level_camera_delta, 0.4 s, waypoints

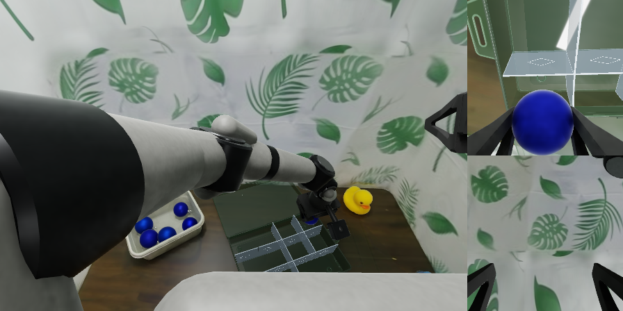R 320 192 254, 2 61 79, -100 0 3, 89. L 233 621 364, -3 100 5, -95 -1 -31, 46. Base. Camera 708, 0 71 71, 100 0 0

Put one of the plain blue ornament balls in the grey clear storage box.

R500500500 L497531499500499500495 B500500500
